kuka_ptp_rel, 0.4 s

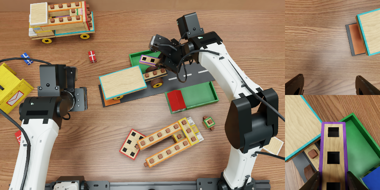R joints 17 119 97 -47 -29 -48, 433 -34 131, 18 56 -81, 94 -33 -2, 31. L joints 0 71 60 -53 0 -1, 288 248 181, 44 0 -90, 1 -100 0, 60. Camera 31 40 899, 34 -1 -94, -2 -100 0

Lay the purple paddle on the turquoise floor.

R: PTP_REL {A1 9.99, A2 12.83, A3 18.57, A4 -11.90, A5 -8.10, A6 -13.47}
R: GRIP(0.0)
L: PTP_REL {A1 -0.20, A2 0.21, A3 0.21, A4 -0.32, A5 0.42, A6 0.26}
L: GRIP(61.2)
